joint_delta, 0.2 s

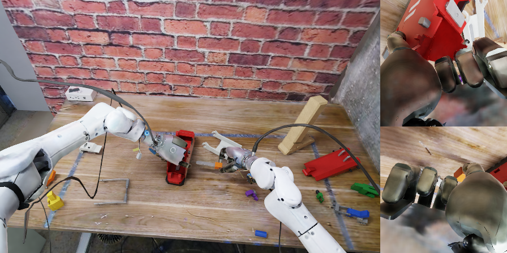R joints -43 -39 -30 -109 -30 -28 33, 577 -107 69, 4 51 -86, -99 14 4, 20, tips 2 -146 243, 2 -174 245, 12 -136 156, 36 -137 150, 50 -146 133. L joints -14 38 83 -69 105 -45 43, 589 66 80, 49 -7 -87, -13 -99 0, 73, tips -49 131 231, -50 220 227, -16 150 130, 6 152 125, 21 163 111. Camera 35 -25 880, 68 4 -74, 7 -100 0

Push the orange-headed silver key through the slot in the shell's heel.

R489513485505487492481480r500500500 L500500500500500500500457i500500500m500500500r500500500
